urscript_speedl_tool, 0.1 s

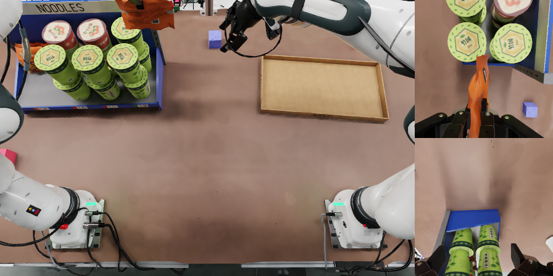R 38 689 601, -57 82 -1, 1 -1 -100, 90. L -199 553 616, -3 100 2, -2 -2 100, 15. Camera 1034, -1 94 35, 100 1 0

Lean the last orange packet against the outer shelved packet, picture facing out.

speedl(in_tool([-0.002, -0.001, -0.003, 0.00, 0.00, 0.00]), a=5) # right
rq_move(0) # right
speedl(in_tool([0.236, -0.006, -0.053, 0.00, 0.03, 0.64]), a=5) # left
rq_move(254) # left
